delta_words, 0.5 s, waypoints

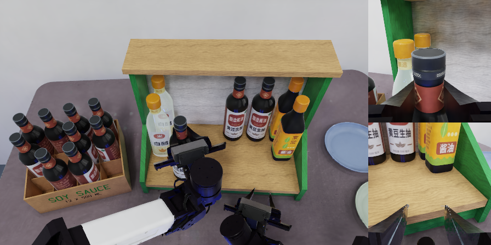R 178 776 324, 35 26 90, 93 -1 -36, 40. L -37 583 414, -31 2 95, 95 2 31, 27. Camera 871, -4 80 60, 100 5 0

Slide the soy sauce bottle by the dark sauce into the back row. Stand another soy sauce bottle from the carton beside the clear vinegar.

R open 1 L right 1 down 12 away 1 tipaway 0 close 17
